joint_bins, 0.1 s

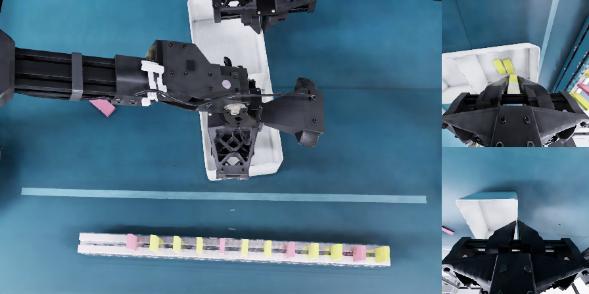R joints -31 32 -10 1 68 52, 246 -49 65, 0 -1 -100, 12 -99 1, 2. L joints 6 29 -4 0 65 6, 56 -1 51, 0 0 -100, -100 -1 0, 19. Camera -167 6 798, 27 1 -96, 1 -100 -1

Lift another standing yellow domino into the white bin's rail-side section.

128 128 128 128 128 128 0 128 128 127 128 129 128 125
